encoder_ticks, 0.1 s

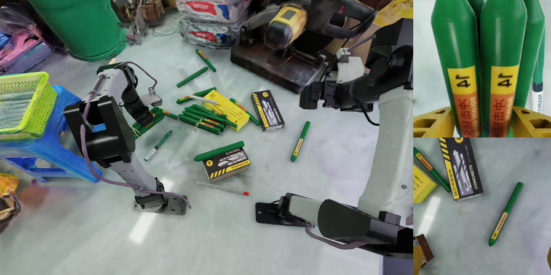R joints -12 76 98 -84 -6 -11, 273 -268 310, 49 2 -87, 1 -100 -1, 94. L joints 19 103 84 -71 0 60, 311 338 107, -2 0 -100, -65 -76 1, 41. Camera -69 10 712, 46 9 -89, 9 -99 -5
1909,2910,3162,1097,1975,1925,94,2261,3224,3002,1237,2047,2727,41

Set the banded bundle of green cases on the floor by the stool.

1909,2910,3162,1097,1975,1925,94,2277,3250,2933,1326,2049,2720,30
